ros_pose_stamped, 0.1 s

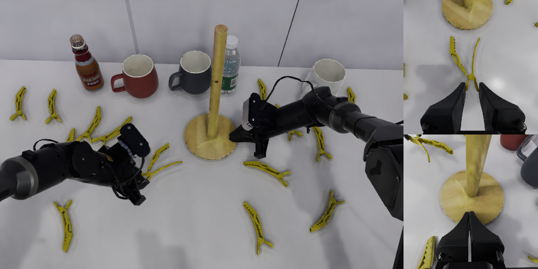R 416 -82 23, 7 72 -69, 100 -7 3, 0. L 288 132 46, 27 -36 -89, -78 -63 2, 23. Camera 1 4 695, 53 0 -85, 2 -100 2
right_pose: {position: {x: 0.4158, y: -0.0816, z: 0.0230}, orientation: {x: -0.669, y: -0.632, z: -0.295, w: 0.257}}
right_gripper: {position: 0.0000}
left_pose: {position: {x: 0.2882, y: 0.1320, z: 0.0457}, orientation: {x: 0.879, y: -0.417, z: 0.205, w: 0.107}}
left_gripper: {position: 0.0230}

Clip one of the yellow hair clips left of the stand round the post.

right_pose: {position: {x: 0.4117, y: -0.0867, z: 0.0063}, orientation: {x: -0.678, y: -0.632, z: -0.279, w: 0.251}}
left_pose: {position: {x: 0.2959, y: 0.1012, z: 0.0494}, orientation: {x: 0.909, y: -0.340, z: 0.227, w: 0.088}}
left_gripper: {position: 0.0000}
